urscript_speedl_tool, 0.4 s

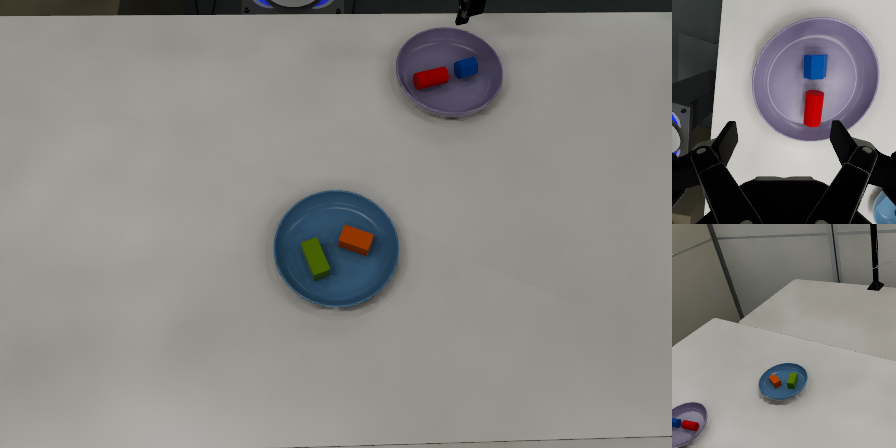R 210 716 726, 0 100 0, 30 0 -95, 88. Camera 859, 2 91 40, 100 -2 0

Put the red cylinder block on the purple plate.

halt
